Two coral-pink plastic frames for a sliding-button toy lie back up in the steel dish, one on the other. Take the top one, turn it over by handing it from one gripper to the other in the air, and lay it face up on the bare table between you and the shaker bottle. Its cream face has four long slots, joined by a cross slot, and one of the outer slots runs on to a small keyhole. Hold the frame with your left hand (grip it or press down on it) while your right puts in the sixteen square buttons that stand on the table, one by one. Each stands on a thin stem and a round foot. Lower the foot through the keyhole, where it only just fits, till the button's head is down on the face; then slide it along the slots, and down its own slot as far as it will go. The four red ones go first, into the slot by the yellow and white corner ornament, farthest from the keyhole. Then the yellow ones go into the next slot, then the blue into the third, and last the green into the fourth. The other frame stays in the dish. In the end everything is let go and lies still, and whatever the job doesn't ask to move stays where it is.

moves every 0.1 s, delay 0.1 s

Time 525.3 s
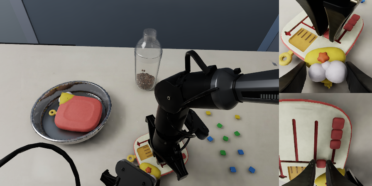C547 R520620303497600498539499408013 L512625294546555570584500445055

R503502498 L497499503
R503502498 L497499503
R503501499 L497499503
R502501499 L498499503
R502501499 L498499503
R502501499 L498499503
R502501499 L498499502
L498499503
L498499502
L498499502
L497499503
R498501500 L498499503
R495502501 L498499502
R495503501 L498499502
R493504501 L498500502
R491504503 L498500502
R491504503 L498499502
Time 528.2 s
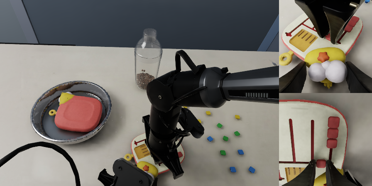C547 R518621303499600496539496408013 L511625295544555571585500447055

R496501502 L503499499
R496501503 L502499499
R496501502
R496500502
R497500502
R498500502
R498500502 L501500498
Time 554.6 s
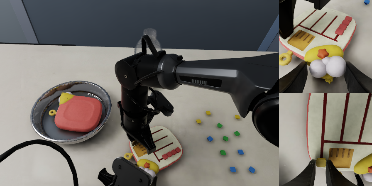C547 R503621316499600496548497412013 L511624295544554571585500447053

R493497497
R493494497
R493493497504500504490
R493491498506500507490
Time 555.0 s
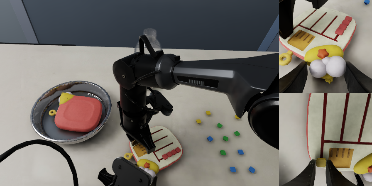C547 R503621316500600496548497412013 L511624295544554571585500447053

R494490501509501510490
R496490504510500512490
R495490503508500510490
R490490501509500511490
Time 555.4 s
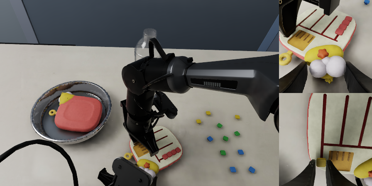C547 R505621317493600504547507412013 L511624295544554571585500447053

R484490499510500513490
R483491498508499511490
R483490497505499509490
R482490497503499507490
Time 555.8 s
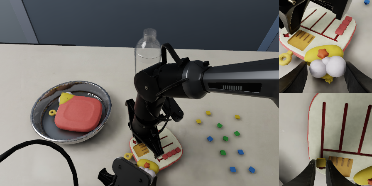C547 R506621317488599510546515412013 L511624295544554571585500447053

R483490497502499506490
R483491496502499506490
R483490496502499506490
R485491497502500505490
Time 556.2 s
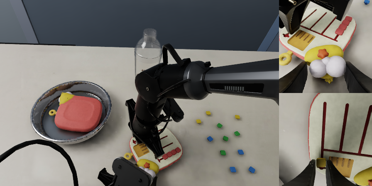C547 R505621317487598512546517413013 L511624295544554571585500447053

R487491497501500504490
R491492498
R495494501
R497495502
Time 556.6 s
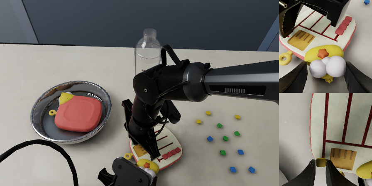C547 R503620316484598512546518413013 L511624295544554571585500447053

R498497502
R499498501
hold
hold
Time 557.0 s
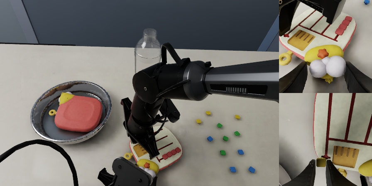C547 R502619317483598513546519413013 L511624295544554571585500447053

hold
R500502499
R500504498500502500490
R501503498
R501503498
R502503498
R502503499
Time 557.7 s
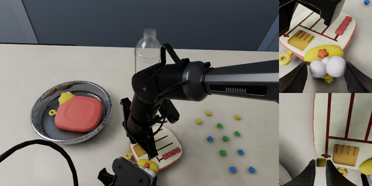C547 R501619316483598513544519412013 L511624295544554571585500447053

R502503499
R503503499
R502503499
R502502499
hold
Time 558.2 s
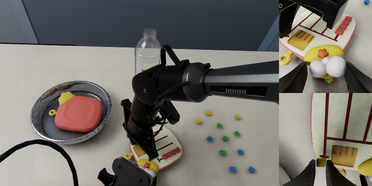C547 R502619316483598513544519412013 L511624295544554571585500447053

hold
hold
R500501501
R500503501
R500504500
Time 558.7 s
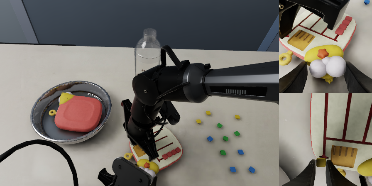C547 R502620316483598513544519412013 L511624295544554571585500447053

R501504500
R503504498
R504504496
R505503495
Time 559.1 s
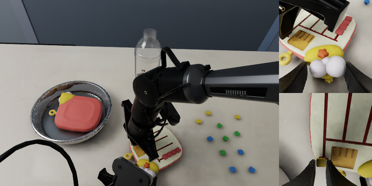C547 R502621315483598513544519412013 L511624295544554571585500447053

R505502495
R505501496
R505502496
R503504497
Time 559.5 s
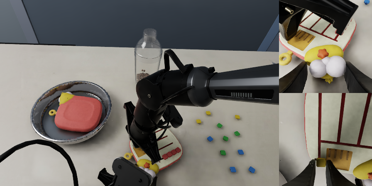C547 R504621314483598513544520412013 L511624295544554571585500447053

R502505498
R501505499494499494490
R500505499489499489490
R501505500485499485490
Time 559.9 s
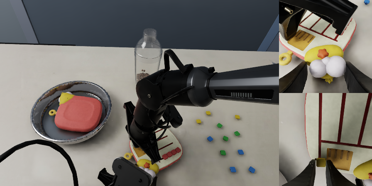C547 R502621315485598511545516412013 L511624295544554571585500447053

R504504500484499482490
R507504501488500487490
R510505502493500492490
R510505502496500495490
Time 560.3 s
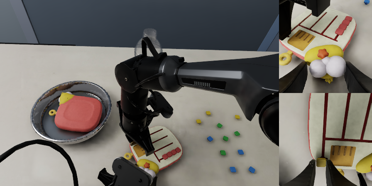C547 R502621316497600498547500412013 L511624295544554571585500447053

R510505503498500497490
R508504502498500497490
R507504502
R507504502
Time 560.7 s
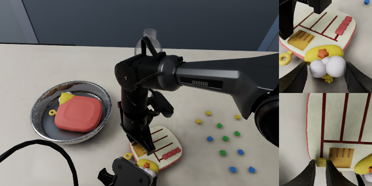C547 R502621316498600498547499412013 L511624295544554571585500447052

R507504502
R507504502
R507503502
R507503502
R506503502
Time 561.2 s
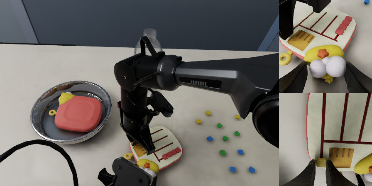C547 R502621316499600497547498412013 L511624295544554571585500447052

R506503502
R506503502
R505503502
R504502501
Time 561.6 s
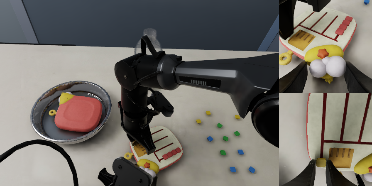C547 R503621316499600496547497412013 L511624295544554571585500447052

R503502501
R503501501
R503501501
R502501500
R502501500
R502501500
R502501500
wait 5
R497499498
R493499497
R492498497
R491499497
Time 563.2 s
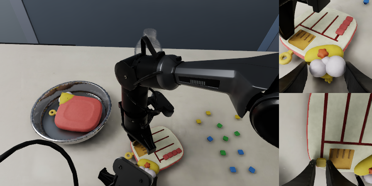C547 R504622316501600496547496412013 L511624295545554571585500447052

R485499495
R483499492500500505490
R483499492500500505490
R485499493500500505490
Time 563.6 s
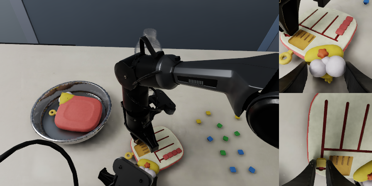C547 R506622317504600497547495412013 L511624295545554571585500447052

R487499495500500505490
R489498496500500505490
R491498497500500505490
R490498496500500505490
R488498495500500505490
R485498494500500505490
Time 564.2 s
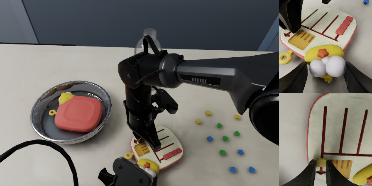C547 R507622318504600497546495411013 L511624295545554571585500447052

R485498493500500505490
R485498493500500505490
R485498493500500505490
R486498494499500504490
R489498494499500503490
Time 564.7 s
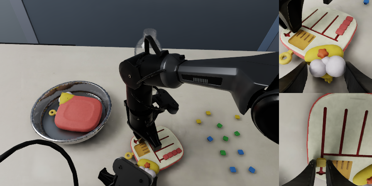C547 R507622318503600497546496411013 L511624295545554571585500447052

R490498495
R493498497
R496498499
R498499501
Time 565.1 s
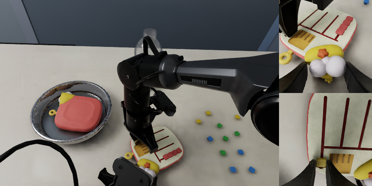C547 R505622317500600496546497411013 L511624295545554571585500447052

R499499502
R500499502
R500499502
R500499502
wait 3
R503499502
R506498503
R510499505
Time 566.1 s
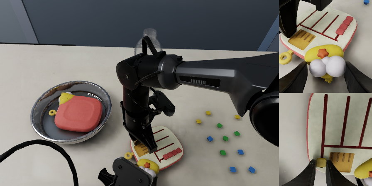C547 R504622317500600496546497411013 L511624295544554571585500447052

R514499506
R517499507
R519499507
R517499506
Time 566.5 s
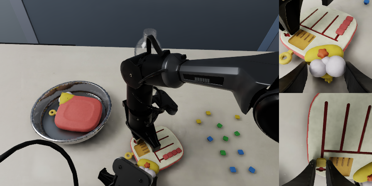C547 R506622318500600496547497412013 L511624295544554571585500447052

R516499504
R514499503
R514499503
R513499502
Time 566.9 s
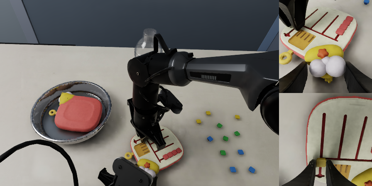C547 R509622319499600496547497412013 L511624295544554571585500447052

R513499501
R510499498
R507499496
R505499494
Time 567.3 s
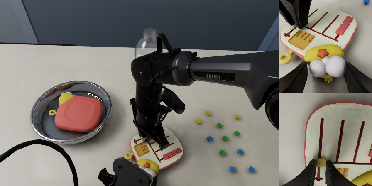C547 R511622319499600496547497412013 L511624295544554571585500447052

R503498493
R503498492
R501498491
R501498492
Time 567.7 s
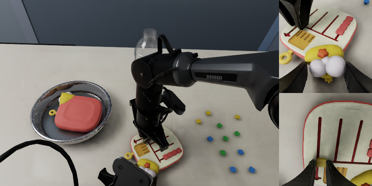C547 R511622318499600497547497412013 L511624295544554571585500447052

R501498493
R501498494
R501498494
R501498494
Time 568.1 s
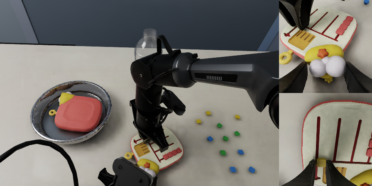C547 R511622318500600497546497411013 L511624295544554571585500447052

R501498495
R501498496
R500499498
hold
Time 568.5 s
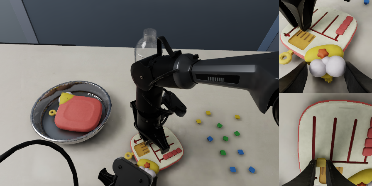C547 R511622317500600497546497411013 L511624295544554571585500447052

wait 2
R500499496
R500499493
R503499489
R505500487
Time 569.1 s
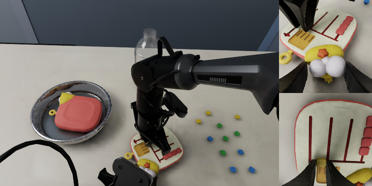C547 R512622315501600496546496411013 L511624295544554571585500447052

R505500486
R505500486
R505499487
R505498488
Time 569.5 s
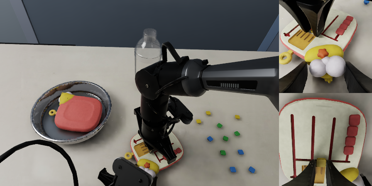C547 R515621309502600496547496412013 L511624295544554571585500447052

R504498490
R503497493
R500497500
R497497506
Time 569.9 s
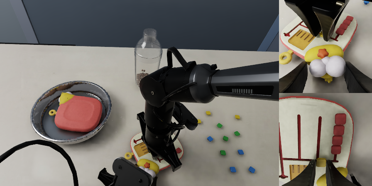C547 R517621306502600497547496412013 L511624295544554571585500447052

R495497509
R493497512
R495497514
R497497515
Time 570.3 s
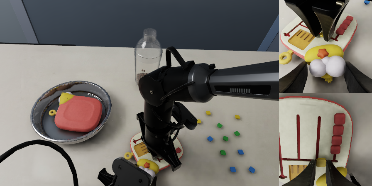C547 R516621307503600495548495412013 L510624295544554571585500447052

R501498513502501502490
R503499512502501503490
R506500512502501503490
R506500511502501502490
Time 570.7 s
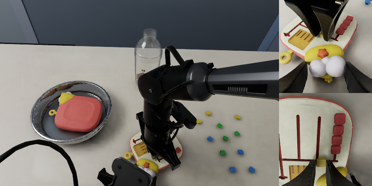C547 R516621307501600495547494412013 L510624295544554571585500448052

R505500511503501501490
R504500510
R504500510
R504500510
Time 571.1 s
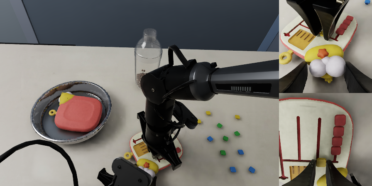C547 R517621307501600495547495412013 L510624295544554571585500448052

R504500510
R504500509
R505500508
R505500507
R504500507
R504500505
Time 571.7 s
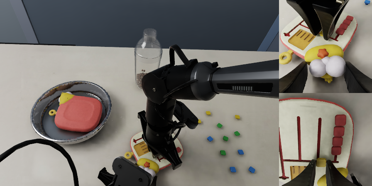C547 R517621307500600495547496412013 L511624295544554571585500447052

R503500505
R503500505
R502500504
R502500503
R502500503
R502500503
R502500503
R502500503
R502500502
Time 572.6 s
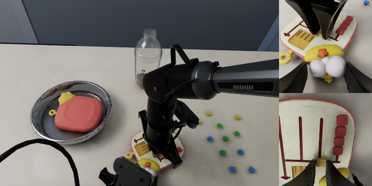C547 R517621308500600496546496411013 L511624295545554571585500447052

R502500501
R494500495
R490500493498500502490
R491499493
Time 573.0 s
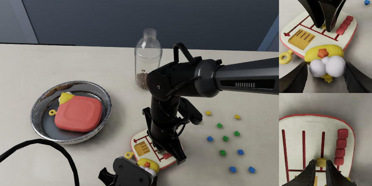C547 R520621311502600498546497411013 L511624295544554571585500448052

R502500498
R513500504
R519500507
R523501509
R522501509
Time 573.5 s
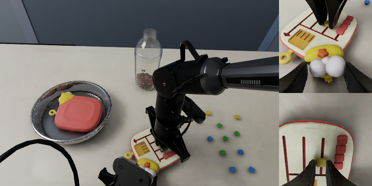C547 R524621313501600496546497411013 L511624295544554571585500448052

R522502509
R519502508
R516502506
R512502504
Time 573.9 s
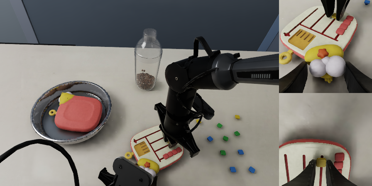C547 R529622315500600496546496411013 L511624295544554571585500448052

R510501503
R505501500
R501501498
R500501498500499499514
